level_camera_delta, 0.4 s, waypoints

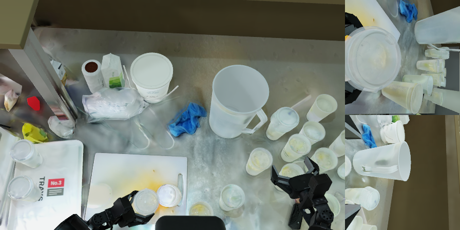R 383 975 319, -22 26 94, 97 -1 23, 107. L -74 1180 214, 78 49 39, 45 0 -89, 76. Camera 1268, 1 90 44, 100 -1 0

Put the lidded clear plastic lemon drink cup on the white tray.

L500500500500500500459
